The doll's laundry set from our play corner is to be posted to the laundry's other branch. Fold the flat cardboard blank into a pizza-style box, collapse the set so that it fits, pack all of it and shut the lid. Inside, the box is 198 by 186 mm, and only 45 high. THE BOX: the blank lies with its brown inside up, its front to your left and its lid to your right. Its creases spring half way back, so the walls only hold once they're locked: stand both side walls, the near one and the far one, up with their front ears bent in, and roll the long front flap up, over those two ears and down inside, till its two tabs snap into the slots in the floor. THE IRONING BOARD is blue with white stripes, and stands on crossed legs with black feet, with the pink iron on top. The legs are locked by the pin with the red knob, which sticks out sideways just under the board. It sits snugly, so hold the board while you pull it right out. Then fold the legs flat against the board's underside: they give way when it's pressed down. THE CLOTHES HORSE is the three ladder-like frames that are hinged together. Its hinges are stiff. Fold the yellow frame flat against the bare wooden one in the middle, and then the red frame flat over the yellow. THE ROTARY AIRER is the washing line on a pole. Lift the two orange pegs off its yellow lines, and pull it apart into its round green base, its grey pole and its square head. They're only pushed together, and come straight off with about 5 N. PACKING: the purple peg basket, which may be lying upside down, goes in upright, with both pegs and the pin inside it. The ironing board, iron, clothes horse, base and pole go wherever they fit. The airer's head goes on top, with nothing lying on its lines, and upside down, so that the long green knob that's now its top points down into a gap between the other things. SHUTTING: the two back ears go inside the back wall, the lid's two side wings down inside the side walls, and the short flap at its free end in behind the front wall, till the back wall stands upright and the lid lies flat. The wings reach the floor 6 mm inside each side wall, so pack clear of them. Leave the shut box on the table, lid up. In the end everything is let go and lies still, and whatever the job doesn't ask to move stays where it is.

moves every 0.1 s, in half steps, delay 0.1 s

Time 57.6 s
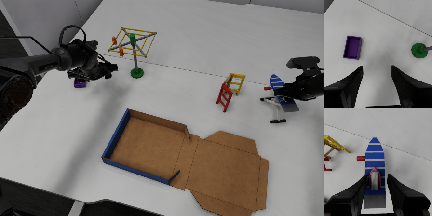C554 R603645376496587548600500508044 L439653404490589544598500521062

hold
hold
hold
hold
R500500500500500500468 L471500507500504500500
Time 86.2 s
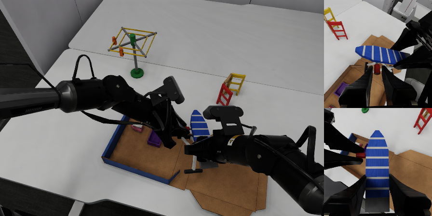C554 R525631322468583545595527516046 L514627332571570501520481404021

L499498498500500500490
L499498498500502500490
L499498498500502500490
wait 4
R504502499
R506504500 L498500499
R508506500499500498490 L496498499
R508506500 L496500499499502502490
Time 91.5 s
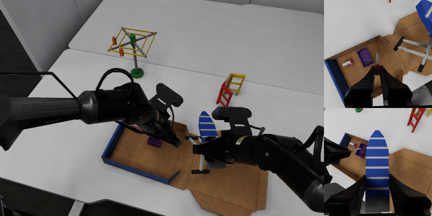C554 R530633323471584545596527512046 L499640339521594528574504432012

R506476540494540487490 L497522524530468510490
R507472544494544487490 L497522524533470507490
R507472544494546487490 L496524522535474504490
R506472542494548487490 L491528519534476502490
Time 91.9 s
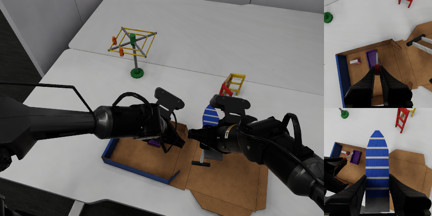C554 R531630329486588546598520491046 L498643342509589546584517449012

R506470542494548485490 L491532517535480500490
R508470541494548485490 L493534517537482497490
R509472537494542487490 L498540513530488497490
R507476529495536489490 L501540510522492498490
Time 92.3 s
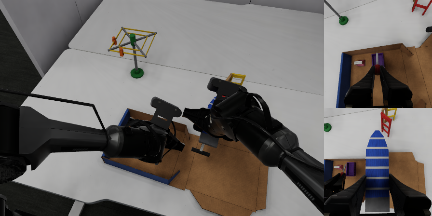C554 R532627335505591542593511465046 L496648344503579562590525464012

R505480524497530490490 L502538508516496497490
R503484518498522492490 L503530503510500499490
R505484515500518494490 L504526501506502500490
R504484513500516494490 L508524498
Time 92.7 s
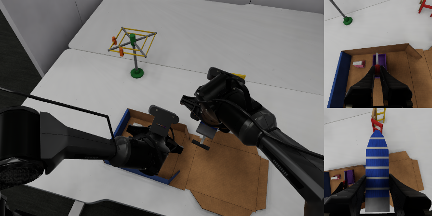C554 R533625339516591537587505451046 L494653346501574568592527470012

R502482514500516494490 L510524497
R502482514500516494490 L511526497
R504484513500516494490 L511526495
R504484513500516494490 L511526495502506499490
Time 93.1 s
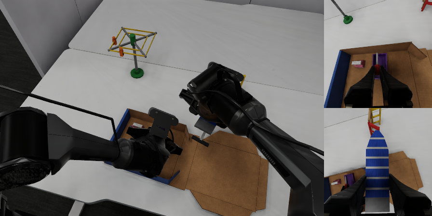C554 R533624341520592535584503445046 L494656346500573568592527471012

R503486510501512496490 L513520494502506499490
R502488506503508495490 L513516494500506500490
R501490504 L513512494500506500490
R501490504 L513510494500506500490
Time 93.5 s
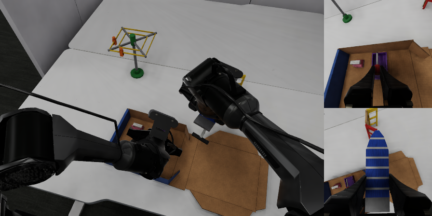C554 R533623343524592532580501440046 L494658346500573569592527471012

R501490504 L513508494500506500490
R501490502 L513508494500506500490
R501492502 L511506495
R501494502 L508504498
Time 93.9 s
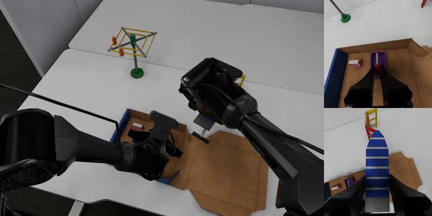C554 R533622343525591533579500439046 L495659346501573568591528469012

R501496502 L504500499
R500498500
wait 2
L498504501500500500504
L498510501
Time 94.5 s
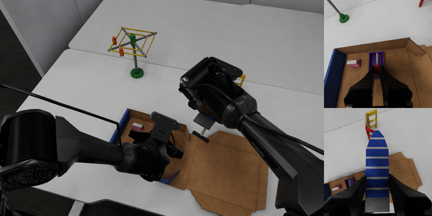C554 R533622343525591534579500439046 L495659346502573569591527469012

L498510501500500500514
L496508501500500500513
L496504499500500500508
L494504500
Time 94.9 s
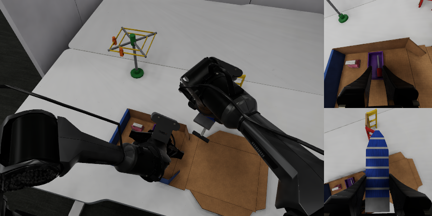C554 R533622343525591534579500439046 L496660346502573569591527468024

L494504500
L496504499
L496502501
hold
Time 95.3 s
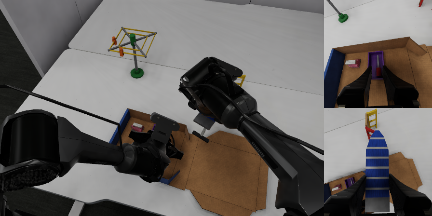C554 R533622343525591534579500439046 L495660346502573569591527468024

L496472501
L496440501
L498438501
L492426509
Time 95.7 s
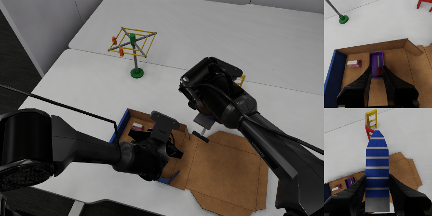C554 R533622343525591534579500439046 L495657345503573568590527467024

L488416516
L489424518503496497500
L478434538504494493500
L467444556503494491500
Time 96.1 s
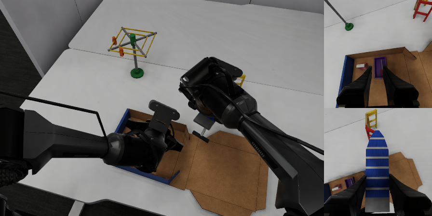C554 R533622343525591534579500439046 L495646346504573569590527466024

L460450562503494489500
R474510489500492500490 L461454564501498489500
R448518478500484500490 L461456564503500489500
R427524472501478502490 L462454568503500489500
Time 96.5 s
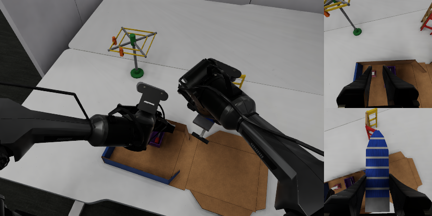C554 R531623342526591533580499441046 L488639356505572569593522470024

R440516482503482503490 L471464550504500493500
R439514485503482503490 L471462550504500493500
R432516483503480503490 L470458555503500491500
R422520477503478503490 L465452565503500489500
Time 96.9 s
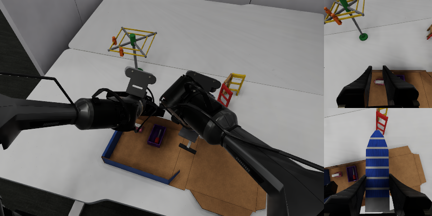C554 R521627337522591534586498450046 L482635365507571570594519472024

R437518483503482503490 L476458553503500489500
R441522484503484503490 L477454555504500486506
R439528485502484501490 L474450560504500484506
R434536482502482501490 L470444567506500484500
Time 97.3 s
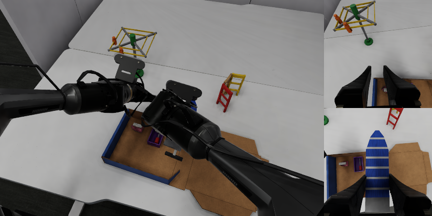C554 R511629332518591537591499459046 L476631374509570571595516473029

R448530488501486502490 L478450552504500486500
R467536495501490502490 L478450552504500486500
R480544502 L474446560506500486500
R486552502 L471442565506500486500
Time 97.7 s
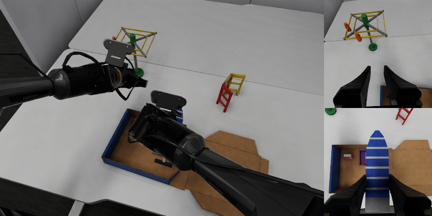C554 R503634330515591539594500466046 L471626383512570571596511473030

R489544503 L476450553507500488500
R491534505 L483456547505500488500
R491528505 L485462542505500488500
R493526504 L489462539505502490500
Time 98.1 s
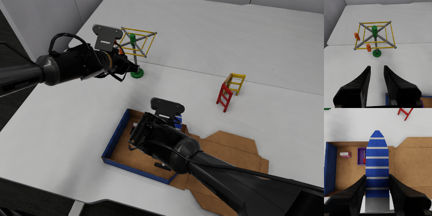C554 R503640330515591539594499466046 L465621391514568572597506475030

R493524504 L489468534505500490500
R493522504 L493472531504500493500
R493518504 L495474526504500493500
R495516504 L497476524504502493500
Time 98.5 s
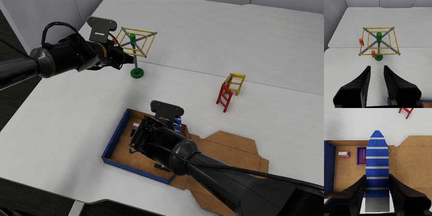C554 R503642330515591539594500466046 L463618395516567572597504475030

R495516504 L496476522504502493500
R495516504 L497476524505500494500
R495516504 L497474524507500494500
R495514504 L499476519505500494500
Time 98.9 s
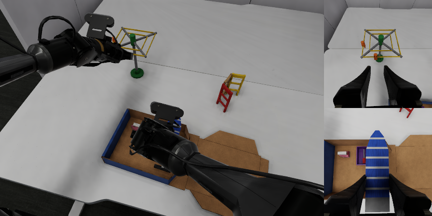C554 R503644330515591539594500466046 L462617397517567572597502475030

R495512504 L500480515505500494500
R495510504 L503482511505500494500
R497510503 L503484510505500494500
R496508501 L503484510505500494500
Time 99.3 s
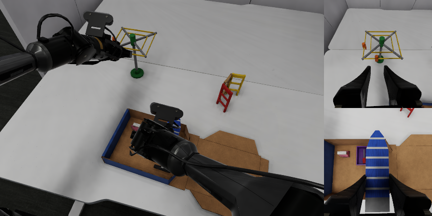C554 R503645330514591539594500466046 L461616399517567572597502475030

R498504501 L503484510505500496500
L505484509
L504488505
L503494503
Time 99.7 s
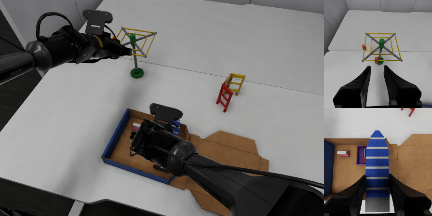C554 R502645330514591539594500466046 L461615400518566573597501475030

hold
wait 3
R501516502
R499532504
R499550504
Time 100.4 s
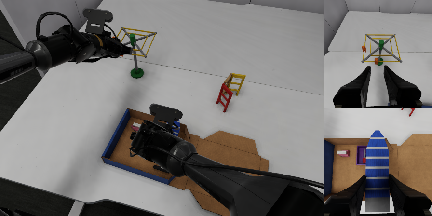C554 R502647330514591539594500466046 L462614400519565574597501475030

R499560502
R498564501
R499566498
R499548498
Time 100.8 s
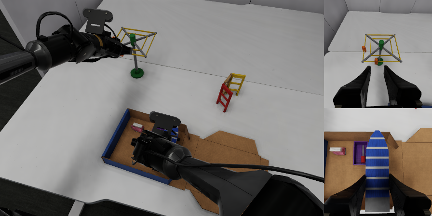C554 R502656331514591540594500467046 L462614400519565574597501475030

R500538500
R500534500
R500532500
R502530499
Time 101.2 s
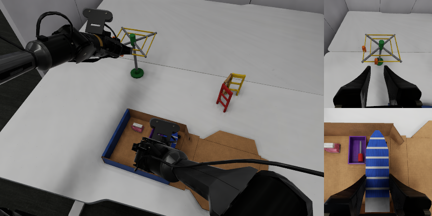C554 R502662331514591540594500467046 L462614400519565574597501475030

R501522498
R501520498
R502520499
R502520499
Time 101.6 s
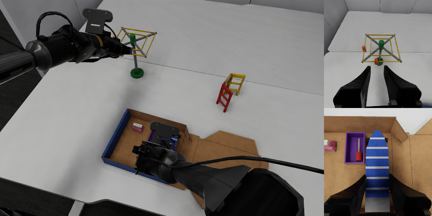C554 R501666331514591540594501467046 L462614400519565574597501475030

R502522499
R503516497
R503508497
R503508497
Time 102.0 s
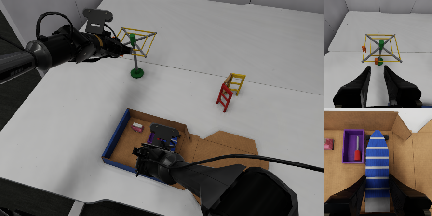C554 R501668331514591540594500467046 L462614400519565574597501475030

R503508497
R503506497
R503508497
R503506497
R503506497
R503506497
R503506497
R501506498
R502506499
R503506497
R501506498
R502504499
R502504499
R502506499498498499514 L502520522
R502504499498498499509 L507540544
R502502499 L505536538
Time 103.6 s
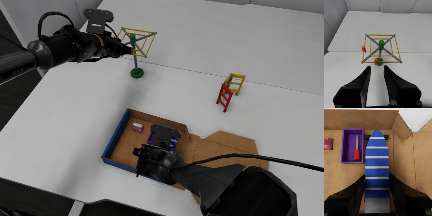C554 R501669331514591540594501467049 L462615401518565574597501475030

R504498499 L506536542
R504498499 L511534551
R504472499 L511526545
R504452499 L506518527
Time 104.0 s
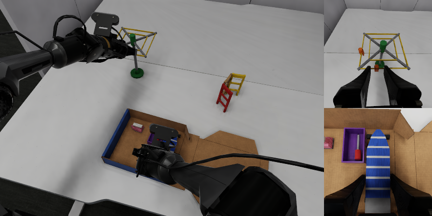C554 R501669331513591540595500468055 L464623409518566573597501475030

R502450501 L502506512
R499436504 L500498506
R495430512507500502500 L499494504
R493430512507500502500 L499496504
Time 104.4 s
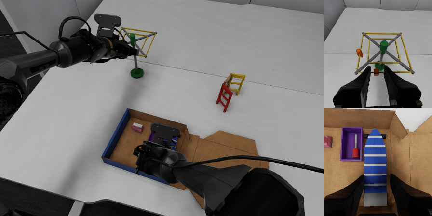C554 R502667329514592537595498468055 L464625411518566573597501475030

R495436510507500502500 L499496504
R495444510507500502500 L499496502
R494448508507500502500
R493448511507500502500
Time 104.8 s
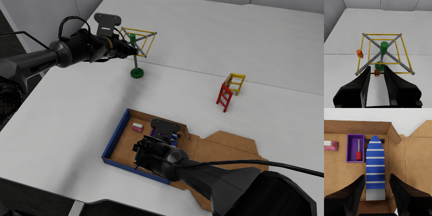C554 R502661329514592537594498467055 L464625412518565573597501475030

R492448509505500503500
R492448509505500503500
R492454509507500502500
R494460508507500502500
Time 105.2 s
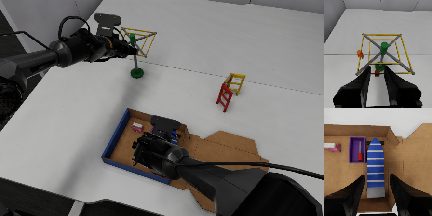C554 R502658329515592537594498467055 L464625412518565574597501475030

R494464508507498504500
R492464509507498504500
R492466509507498502500
R492470509505498503500
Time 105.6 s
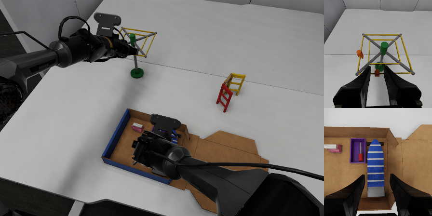C554 R502657330514592537594499467055 L464625412518565574597501475030

R493474506
R495482504
R498490501
hold
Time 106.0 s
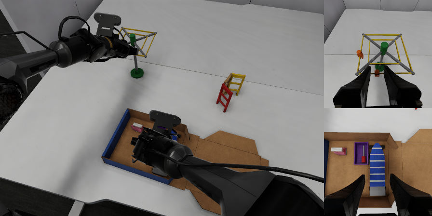C554 R502653331513591539595501467055 L464625412518565574597501475030

hold
hold
hold
R516486520504504499500 L500500500500502500471
R535470540508508498500 L500500500500502500471
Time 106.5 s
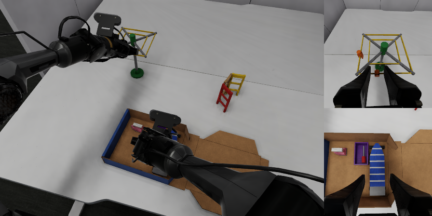C554 R502653331513591540595500467055 L464625412518565573597501475022

R548458555509510495500 L500500500500500500486
R542466544507508496500 L500500500500500500492
R545468545507506494493 L500500500500500500492
R550470550508506493493 L500500500500500500492
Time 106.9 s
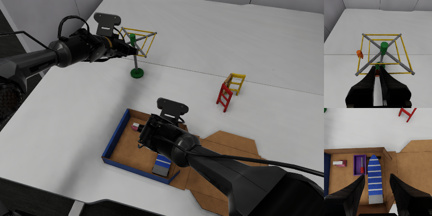C554 R507647338516589542593501463053 L464625412519565573597501474009

R558464560510508493500
R547474546508508493500
R547478546507508494500
R551482554508508491500
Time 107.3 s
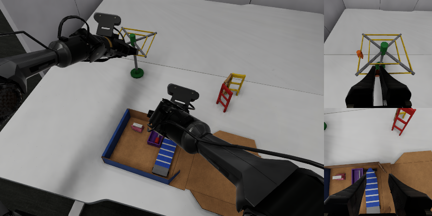C554 R514642346519587546591501459048 L464625412519565573597501474009

R561482563508510491500
R550494548506508492500
R550496548506508492493 L500488500
R553496553506508492493 L499478498
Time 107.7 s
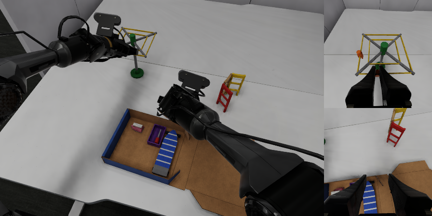C554 R521637354524584549589502454047 L464625412519565573597501474009

R561492563508510491500 L499468498
R550498548506508492500 L498472499
R550500548506508492500 L497464497
R554500555506508492500 L499454496
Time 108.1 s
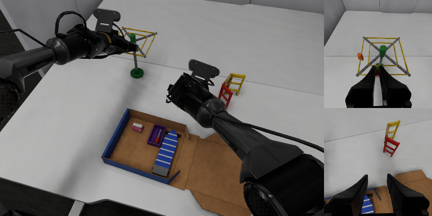C554 R529635363528581551586502450042 L464621412520565574597501474009

R563496565508510491500 L498446494
R550500548506508492500 L498458494
R552504547505508490493 L502476491496500501492
R554508555505508490493 L503492489494500502492
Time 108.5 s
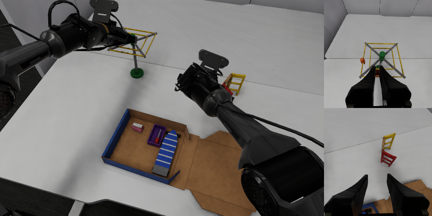C554 R537633372533578553584502445040 L464613412519564574597500474009

R563510565508510491500 L504496486492500502492
R552510547504508493500 L503496489
R551516545504508493500 L513506475490502503492
R553520553506508492500 L524516462489502503492
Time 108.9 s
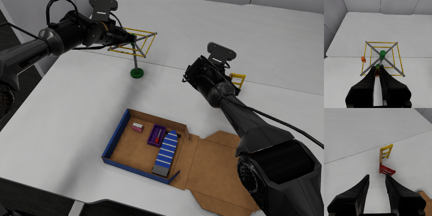C554 R544633380537575555581502442036 L464613411518566573597500475009

R561522563508510491500 L531524451485502505492
R551520545506508492500 L523524460487502504492
R532514524502504493500 L523536451481502508492
R515510508 L526544440478502509492
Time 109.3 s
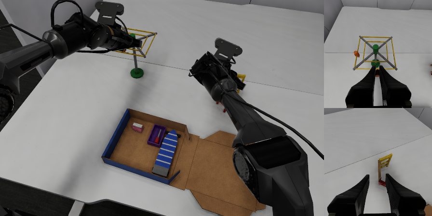C554 R552636388542571556578503438036 L468615405519570569596500473009

R507508504 L535552427474502510492
R505508503 L526544440479502508492
R505508503 L526544440479502508492
R502508501 L527546436478502509492
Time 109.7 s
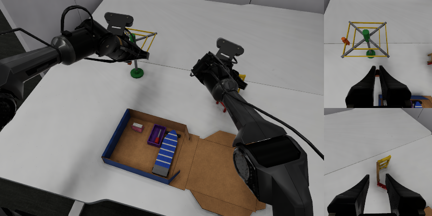C554 R553636389543571556578502437036 L473620397518577561596500472009

R502506501 L532550426475502507492
L526542440479500506492
L525544438479500506492
L528548433475500507492
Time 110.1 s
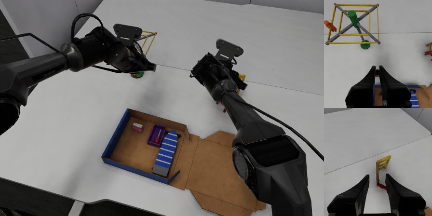C554 R553637389544571555578501437036 L478626388516583553596500470009

L533558423472502510492
L527552436476502509492
L527554436476500509492
L527556431476500509492
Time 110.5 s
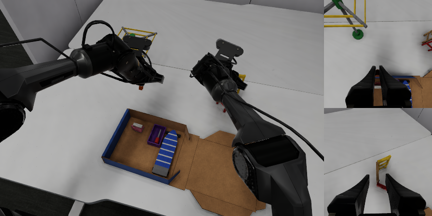C554 R553637389544571555578501437036 L484631379514589544595500469009

L531562422472500510492
L525552436478502509492
L522552435476502509492
L526554432476502509492
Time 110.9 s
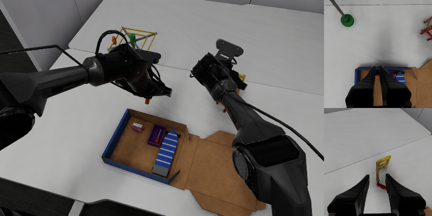C554 R553637389544571555578501437036 L489638370512593534595499468009

L530558424472502512492
L525546438478500511492
L517546453483500507492
L511546466487500506492
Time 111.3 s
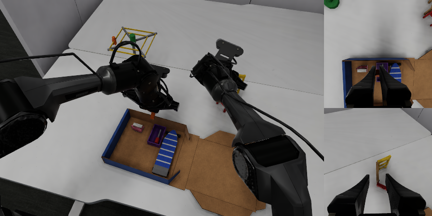C554 R553637389544571555578501437036 L493644361509596525594499467009

L508548472489500505492
L507544475491500505492
L504542480493500504492
L502538485495500504492
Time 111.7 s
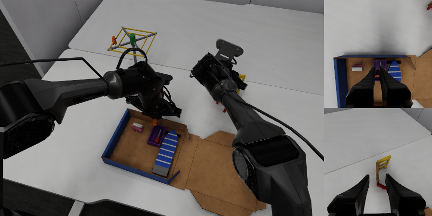C554 R553637389544571555578501437036 L495649358508598520594499467009

L500536487
L500536487
L498534488
L498534488
